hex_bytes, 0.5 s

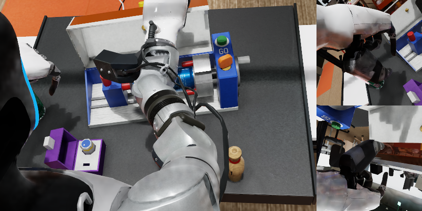R -76 568 648, 10 63 77, -3 -77 63, 60, tips 11 67 186, 0 142 184, -11 83 117, -28 85 117, -46 87 119. L -305 580 445, -2 100 2, -68 0 -74, 31, tips 6 -79 184, -4 -128 181, -16 -83 118, -33 -83 117, -51 -87 118. Camera 740, -13 81 57, 99 16 0

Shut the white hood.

8047FD7FC8008008004D08008008008008008008008008008008008008008008008138887F87B877B8A79DC800800800800800800800800800800800800800800800
